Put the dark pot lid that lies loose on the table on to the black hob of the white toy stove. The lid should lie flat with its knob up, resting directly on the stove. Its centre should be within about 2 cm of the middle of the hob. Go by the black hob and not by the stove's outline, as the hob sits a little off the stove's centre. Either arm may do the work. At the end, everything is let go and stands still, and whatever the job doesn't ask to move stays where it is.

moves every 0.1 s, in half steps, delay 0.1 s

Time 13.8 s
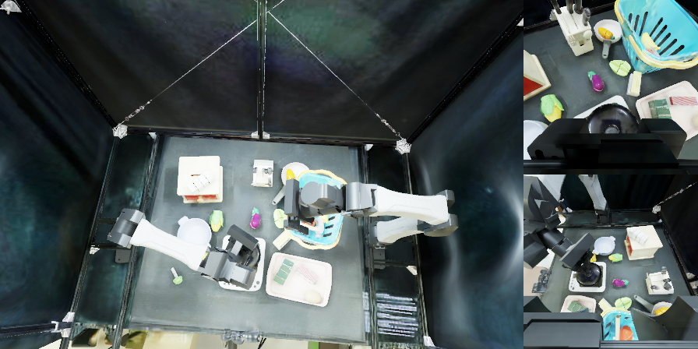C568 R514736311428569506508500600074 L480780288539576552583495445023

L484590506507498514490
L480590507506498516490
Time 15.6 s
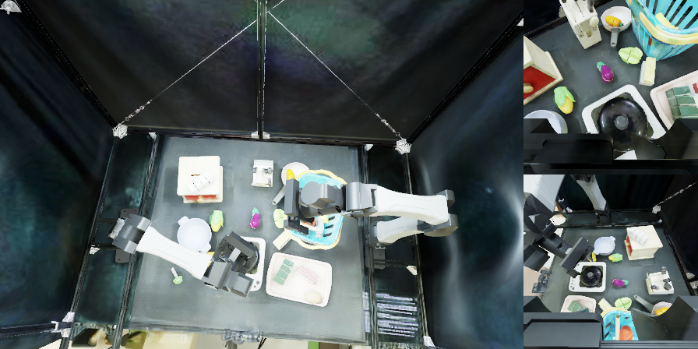C568 R514736311428569506508500600074 L471782287526578557583512445073

L484374490489498477500
L496400491491498477500
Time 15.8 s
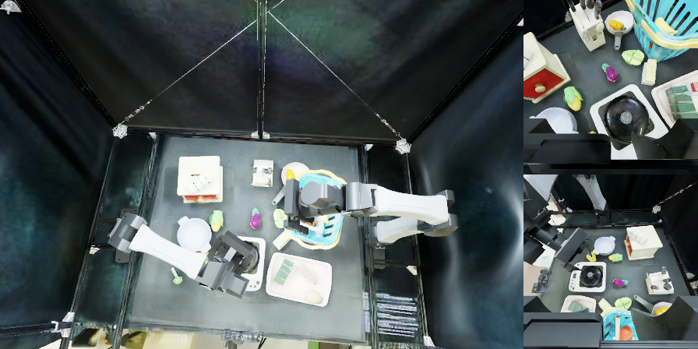C568 R514736311428569506508500600074 L468775287527578557583511446073

L504426491492498482500
L508446494494500484500
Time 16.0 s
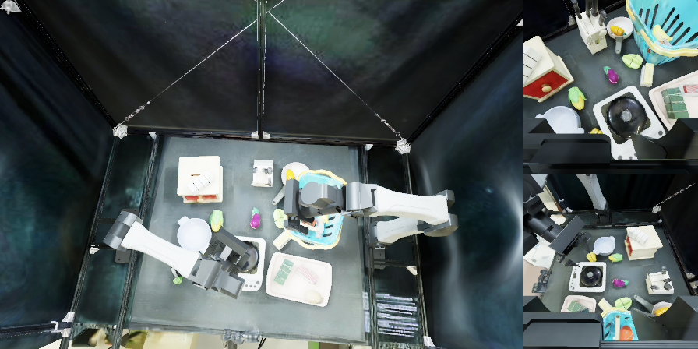C568 R514736311428569506508500600074 L467772287528578556584509446073

L510450494494500484500
L507452496493500486500
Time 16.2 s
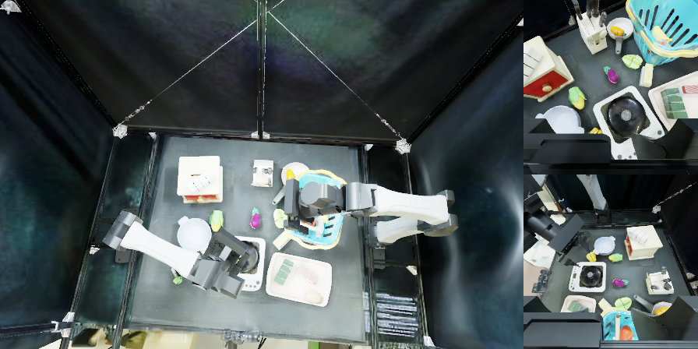C568 R514736311428569506508500600074 L467772287528578556584509446073

L507452496493500486500
L507454496495500486500
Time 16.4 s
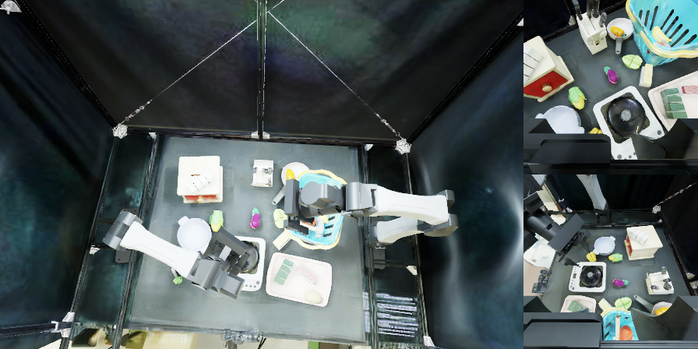C568 R514736311428569506508500600074 L468769287530578555584506446073

L505464497496500489500
L502482499
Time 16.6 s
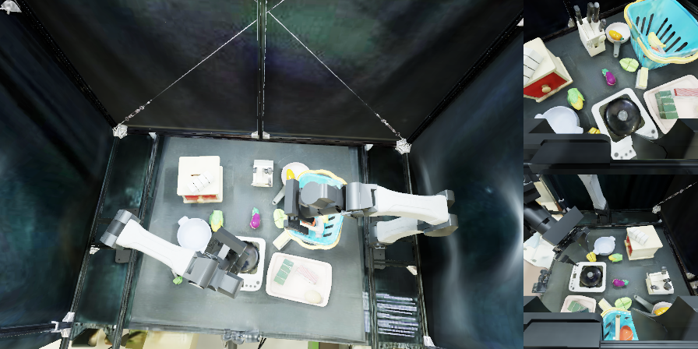C568 R514736311428569506508500600074 L469765286534577554584502446073

hold
L500506502
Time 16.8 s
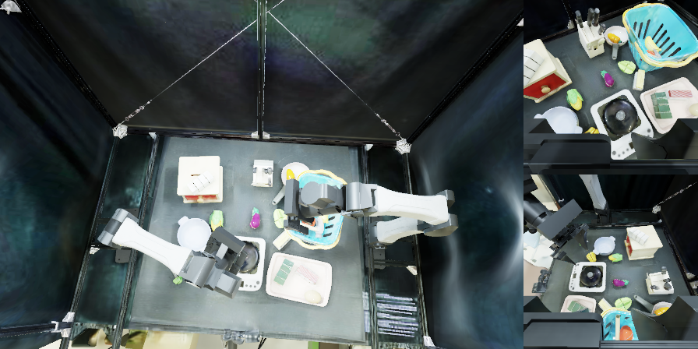C568 R514736311428569506508500600074 L469765286534577554584501446073

L500506502
L500506502
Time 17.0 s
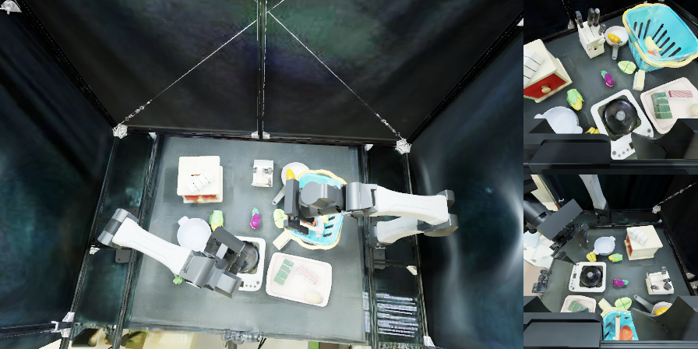C568 R514736311428569506508500600074 L469765286534577554584501446073

L500506502
L500506500
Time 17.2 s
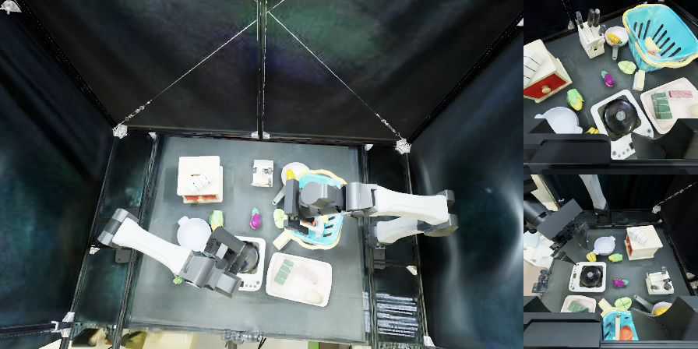C568 R514736311428569506508500600074 L469765286534577554584501446073

L500506500
L500506500
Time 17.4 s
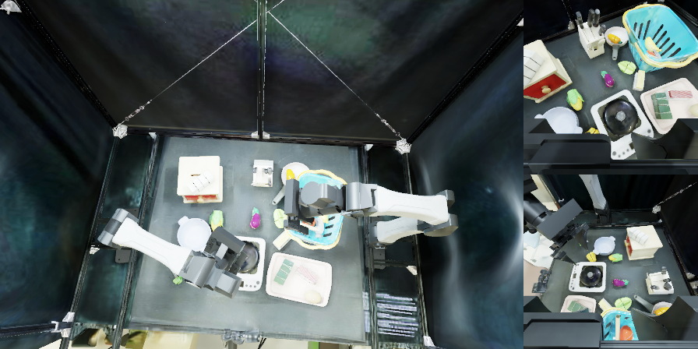C568 R514736311428569506508500600074 L469765286534577554584501446073

L500506500
L500504500
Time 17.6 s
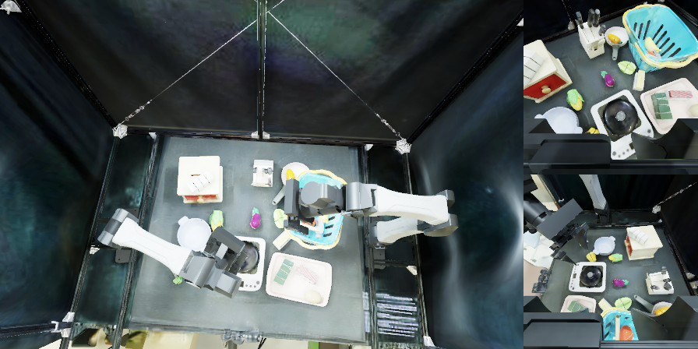C568 R514736311428569506508500600074 L469765286534577554584501446073

L500504500
L500504500
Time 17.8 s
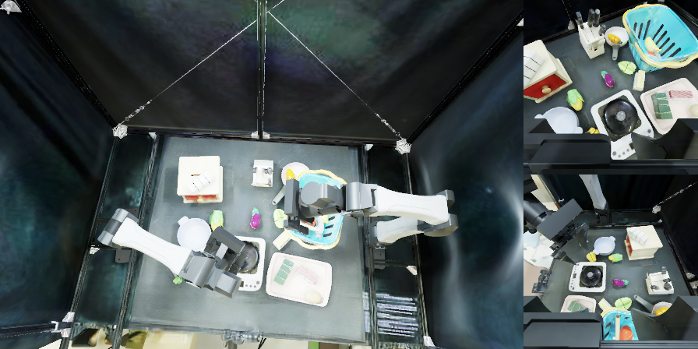C568 R514736311428569506508500600074 L469765286534577554584502446073

L500504500
L500504500
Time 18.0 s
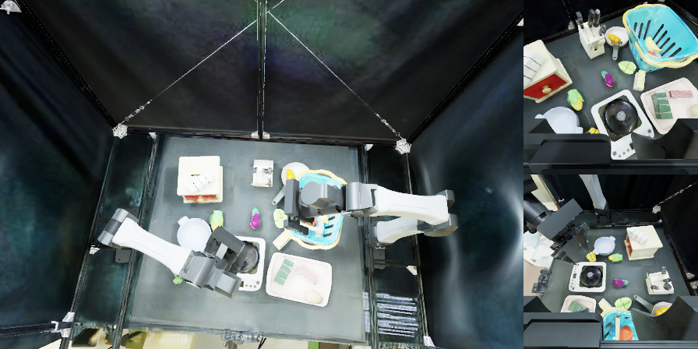C568 R514736311428569506508500600074 L469765286534577554584502446073

L500504500
L500504500
L500504500
L500504500
done
